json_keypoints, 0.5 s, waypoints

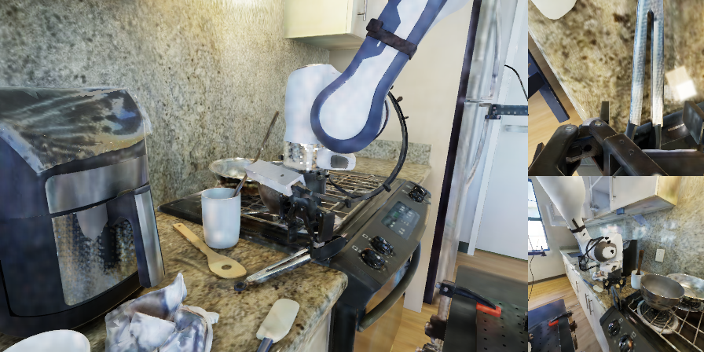R 462 9 52, -1 0 -100, 90 -43 0, 70. Camera 209 551 355, 52 -81 -25, -84 -55 2
{"arm": {"points": [462.4, 9.0, 171.5, 421.4, 28.1, 51.7, 502.2, -10.7, 51.4]}}

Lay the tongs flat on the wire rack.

{"arm": {"points": [465.1, 9.0, 143.7, 424.0, 27.8, 23.9, 504.8, -11.1, 23.6]}}
